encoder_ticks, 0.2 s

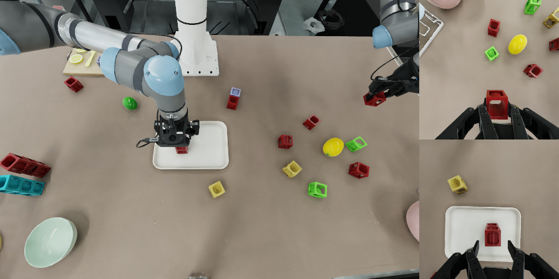R joints 38 -38 80 -93 115 62, 530 -56 118, 0 -1 -100, -1 -100 1, 72. L joints -72 -74 -104 -111 -133 -13, 396 729 157, 0 1 -100, -23 -97 -1, 45. Camera 804 10 700, -41 7 -91, 5 100 5
2476,1613,2955,984,3356,2753,72,1227,1201,866,782,538,1898,45

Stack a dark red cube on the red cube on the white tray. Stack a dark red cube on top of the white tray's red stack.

2482,1616,2972,965,3359,2748,71,1227,1201,866,782,538,1898,5
